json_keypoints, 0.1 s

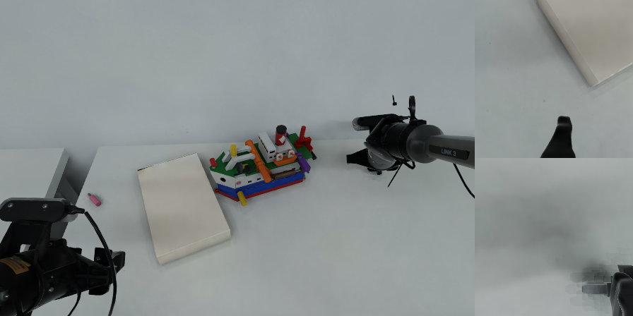R 514 -300 44, 45 -35 -82, -21 -94 29, 10. L 225 251 181, 59 -13 -79, -13 -99 6, 64. Camera 37 36 585, 68 1 -73, -1 -100 -3
{"right": {"points": [460.6, -257.9, 142.8, 517.4, -286.0, 39.9, 511.3, -314.2, 48.6]}, "left": {"points": [153.4, 266.4, 275.8, 219.0, 209.2, 183.2, 230.2, 292.4, 177.9]}}

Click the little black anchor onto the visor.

{"right": {"points": [445.5, -248.5, 179.0, 498.9, -274.4, 74.3, 493.3, -293.2, 78.0]}, "left": {"points": [156.3, 254.6, 295.9, 216.2, 196.3, 206.4, 222.4, 243.6, 193.4]}}
